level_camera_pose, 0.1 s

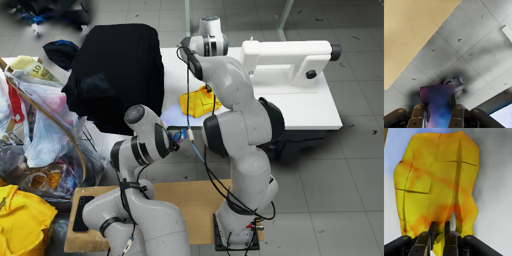R 70 881 706, 2 98 -19, -31 19 93, 18. L -97 890 407, 23 96 15, -72 7 69, 31. Camera 1696, -1 88 48, 100 2 0
R517720427502598481469519593018 L476723352523596515428507569031

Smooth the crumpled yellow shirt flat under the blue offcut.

R517721426502598481469518593018 L476723352524596515428507569000
